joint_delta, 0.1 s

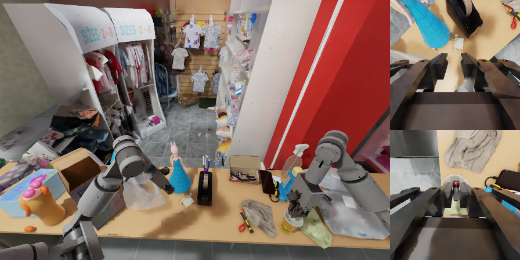R joints 124 -57 -97 -109 50 131 -47, 441 -417 143, 1 -7 -100, 100 -1 1, 12. L joints 48 107 -63 -102 -11 119 -14, 522 116 196, 25 -23 -94, -71 -71 -1, 26. Torso joints 59. Base. Camera 101 1 814, 81 0 -58, 0 -100 0

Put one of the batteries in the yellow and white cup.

R495502498500499494500494 L500500500500500500500503 B500500500
